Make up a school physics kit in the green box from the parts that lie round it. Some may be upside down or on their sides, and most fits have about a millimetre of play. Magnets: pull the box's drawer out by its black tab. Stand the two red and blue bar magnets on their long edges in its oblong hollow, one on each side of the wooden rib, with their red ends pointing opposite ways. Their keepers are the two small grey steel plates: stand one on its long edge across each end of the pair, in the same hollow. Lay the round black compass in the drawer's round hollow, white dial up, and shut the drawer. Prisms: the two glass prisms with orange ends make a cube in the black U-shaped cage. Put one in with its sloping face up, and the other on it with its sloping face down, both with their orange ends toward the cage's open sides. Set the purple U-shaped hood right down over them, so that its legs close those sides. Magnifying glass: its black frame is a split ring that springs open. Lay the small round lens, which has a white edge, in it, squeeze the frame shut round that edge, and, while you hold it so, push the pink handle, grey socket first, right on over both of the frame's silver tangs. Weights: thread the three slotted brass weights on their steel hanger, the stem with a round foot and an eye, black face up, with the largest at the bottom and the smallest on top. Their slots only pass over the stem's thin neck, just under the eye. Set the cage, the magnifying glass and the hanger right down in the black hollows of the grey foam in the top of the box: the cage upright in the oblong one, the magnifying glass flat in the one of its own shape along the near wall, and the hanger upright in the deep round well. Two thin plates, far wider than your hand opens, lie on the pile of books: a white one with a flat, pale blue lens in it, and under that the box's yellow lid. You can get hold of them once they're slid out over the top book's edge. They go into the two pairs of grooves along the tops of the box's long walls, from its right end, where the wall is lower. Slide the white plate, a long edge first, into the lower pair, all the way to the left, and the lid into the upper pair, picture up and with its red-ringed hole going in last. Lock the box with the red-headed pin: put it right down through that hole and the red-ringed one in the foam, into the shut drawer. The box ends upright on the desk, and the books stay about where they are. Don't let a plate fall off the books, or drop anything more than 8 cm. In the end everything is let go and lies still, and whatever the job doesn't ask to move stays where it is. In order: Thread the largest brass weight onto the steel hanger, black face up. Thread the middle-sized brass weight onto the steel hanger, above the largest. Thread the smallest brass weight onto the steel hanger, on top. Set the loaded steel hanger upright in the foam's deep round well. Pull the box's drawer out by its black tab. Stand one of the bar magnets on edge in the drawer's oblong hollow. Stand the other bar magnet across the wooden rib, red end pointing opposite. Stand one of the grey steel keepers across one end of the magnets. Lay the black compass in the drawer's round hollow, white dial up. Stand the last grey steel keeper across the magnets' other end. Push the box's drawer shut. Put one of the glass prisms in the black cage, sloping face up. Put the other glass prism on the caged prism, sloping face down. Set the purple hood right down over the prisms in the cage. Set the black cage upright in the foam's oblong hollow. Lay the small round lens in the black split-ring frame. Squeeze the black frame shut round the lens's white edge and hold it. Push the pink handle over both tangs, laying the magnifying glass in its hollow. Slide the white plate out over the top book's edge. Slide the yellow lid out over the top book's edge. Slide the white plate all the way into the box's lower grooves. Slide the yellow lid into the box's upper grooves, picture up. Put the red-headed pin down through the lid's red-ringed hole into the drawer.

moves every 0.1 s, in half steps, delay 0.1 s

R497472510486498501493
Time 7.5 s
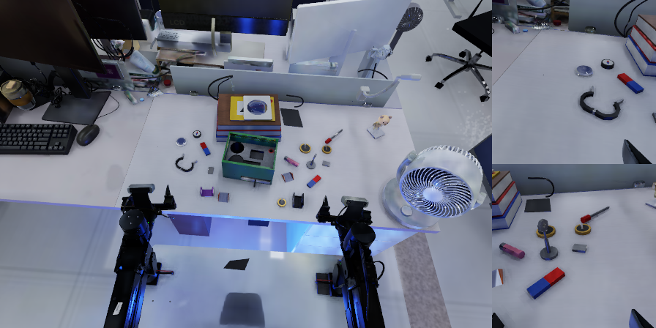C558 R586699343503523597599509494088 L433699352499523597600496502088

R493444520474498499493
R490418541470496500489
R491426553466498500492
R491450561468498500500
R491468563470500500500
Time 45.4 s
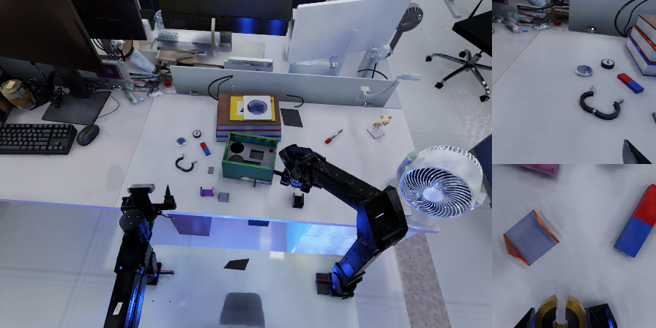C558 R558715367512594532592501462032 L433699352499523597600496502088

R532496540502514498490
R539498548502518498490
R547498554502520498490
R536496542502516498490
R528500535502512498490
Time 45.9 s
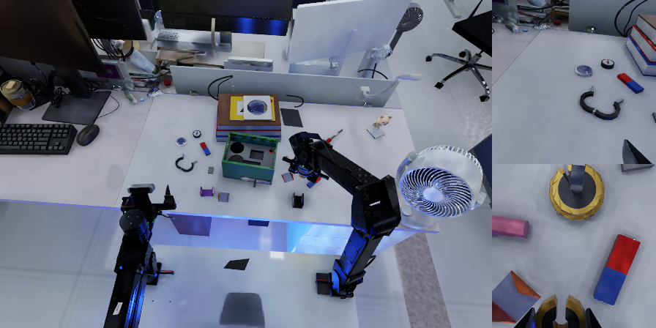C558 R565715375516594530588500452032 L433699352499523597600496502088

R524502529502510498490
R521502527502508498490
R519500523504506498490
R515500521504506500490
R513498521504504500490
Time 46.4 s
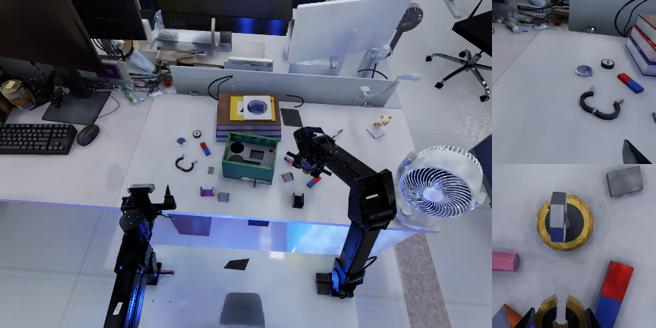C558 R569716380518594528585500447032 L433699352499523597600496502088

R513498521504504500490
R511498519
R505496516
R497496510
R498494508
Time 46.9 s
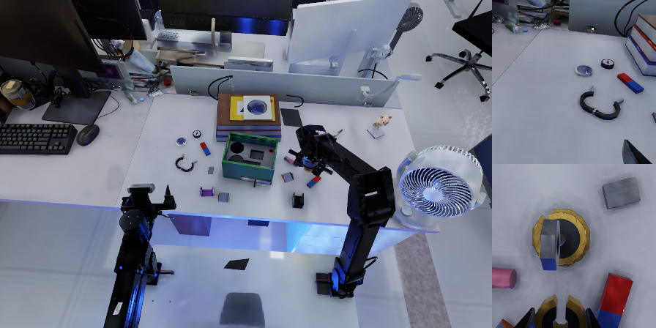C558 R571717382518594528584500445032 L433699352499523597600496502088

R500494508
R502496508
R502496508
R502496508
R502496508
R502496506
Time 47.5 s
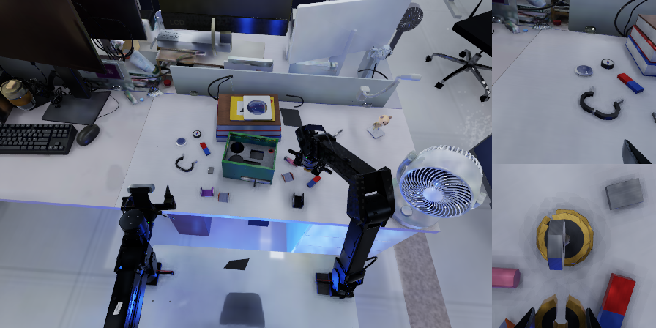C558 R570717382518594529584501445032 L433699352499523597600496502088

R504498504
hold
hold
hold
R509500512
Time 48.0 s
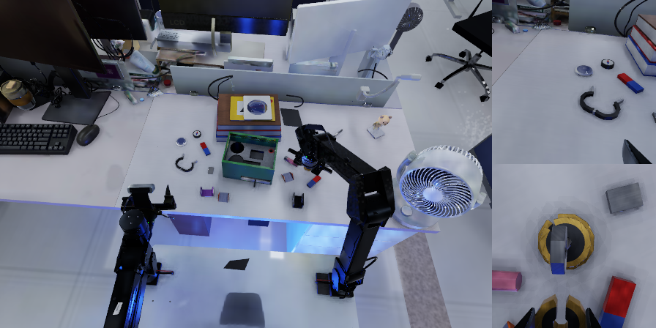C558 R570716383519594530584501445032 L433699352499523597600496502088

R517500523
R521500527
R519500523
R509502512
R504502508
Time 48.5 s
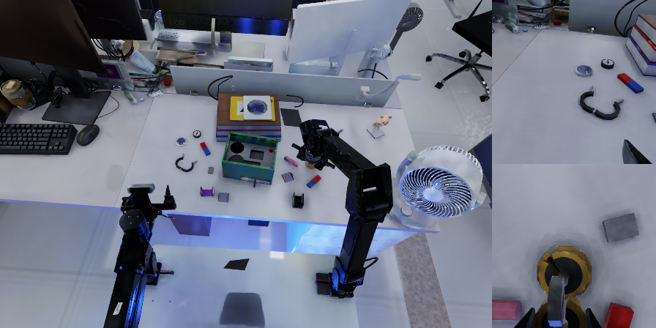C558 R575716389520593530583501444032 L433699352499523597600496502088

R505502510
R505500512
R507502510
R506502508
R506502508
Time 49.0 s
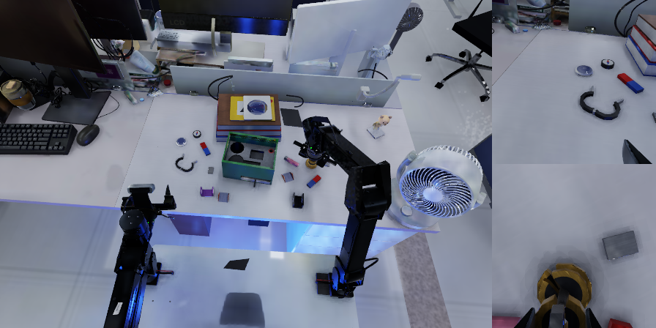C558 R576716392520593530583501444032 L433699352499523597600496502088

R504500506
hold
R496502498
R496502496
R496502496
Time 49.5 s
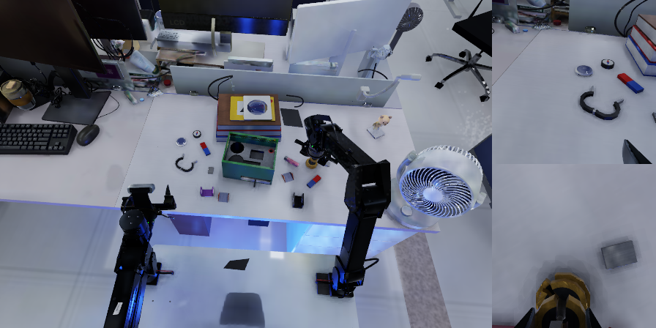C558 R577716393520593530583501444032 L433699352499523597600496502088

R496502496
R496502496
R498500498
hold
hold
hold
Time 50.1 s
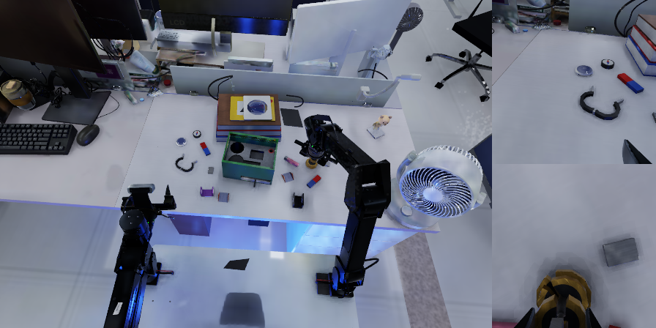C558 R577717393519594529583501445032 L433699352499523597600496502088

hold
R498506500
R498512500
R498514500
R498518500
R498518500
R500516502
R500516500
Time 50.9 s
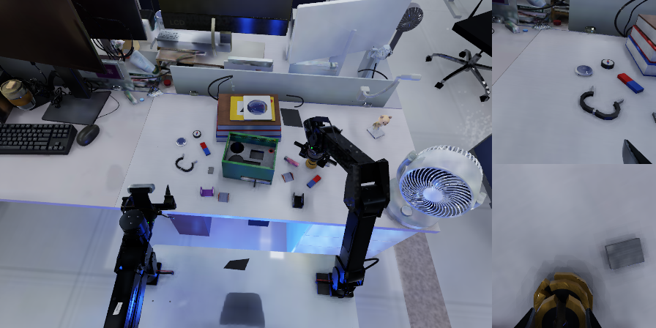C558 R577719393518594529583501445032 L433699352499523597600496502088

R498518500
R498516500
R498510500
R500506500
R500504500
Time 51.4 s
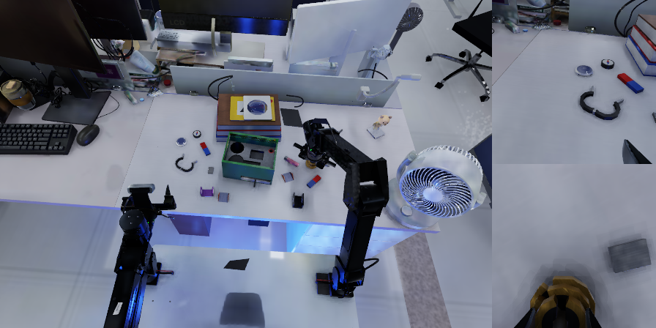C558 R577722393518594529583501445032 L433699352499523597600496502088

hold
R500504500
R500504500
R500504500
hold
hold
R500500500
hold
R500498498
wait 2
R500498498500500500514
R500498498500500500514
R500498498500500500509
R502498494
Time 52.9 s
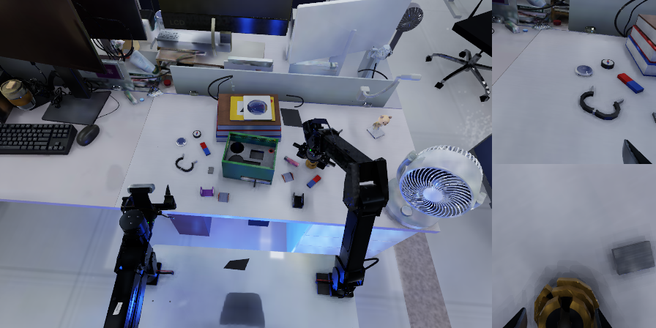C558 R576722393518593531584502445043 L433699352499523597600496502088

R502498496
hold
R496470492
R491442486
R492414492508500498489
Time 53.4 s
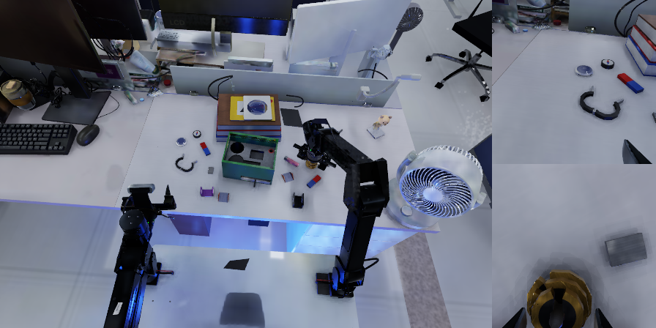C558 R577718390519594527583499445043 L433699352499523597600496502088

R490404497514500493489
R498436500521500485483
R502470504529500480489
R502490508521502487494
R501490516514502495500
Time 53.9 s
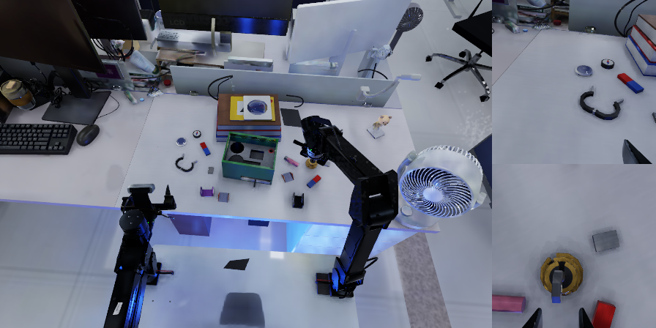C558 R575707388526589538584498446023 L433699352499523597600496502088

R501486516510502499500
R501488512508502500500
R503490510506502500500
R503490510506502500500
R500492508
